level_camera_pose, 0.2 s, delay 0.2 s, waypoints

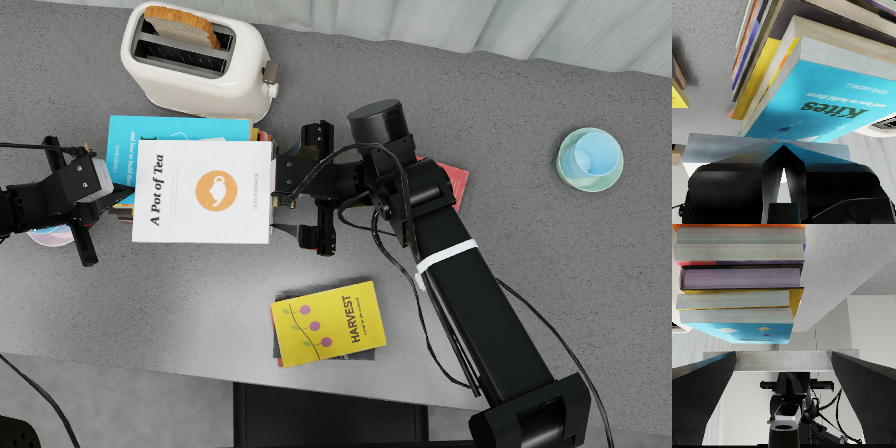R -62 717 113, -82 57 -1, -2 -5 -100, 83. L -269 720 116, 70 66 26, -35 0 94, 0. Camera 961, 2 99 10, 100 -2 0
R484679278418557499498495400083 L433680279570566526465500594000

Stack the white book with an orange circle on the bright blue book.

R465682288413549494505496400084 L429683292580553527465505593000
